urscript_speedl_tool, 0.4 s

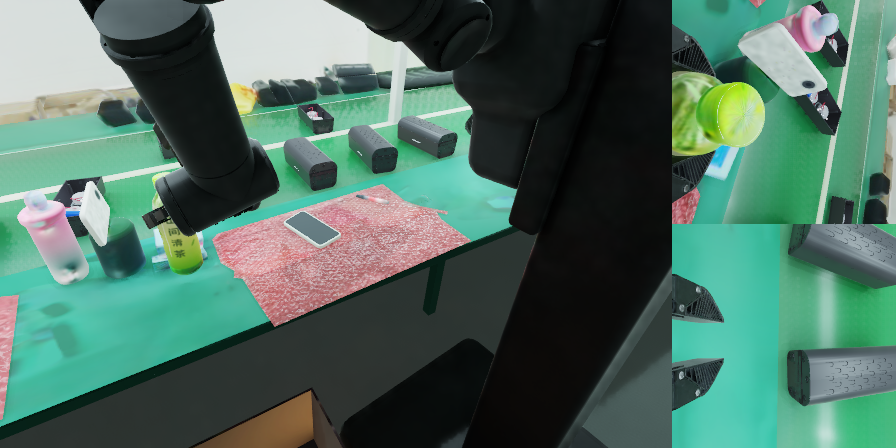R 414 389 1103, -25 87 43, 87 0 50, 34. L -315 380 612, -66 54 53, 63 0 78, 64. Camera 552, 0 55 83, 100 0 0

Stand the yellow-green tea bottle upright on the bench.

speedl(in_tool([0.000, 0.000, 0.000, 0.00, 0.00, 0.00]), a=5) # right
rq_move(174) # right
speedl(in_tool([-0.054, -0.005, 0.028, 0.00, 0.01, 0.00]), a=5) # left
rq_move(201) # left
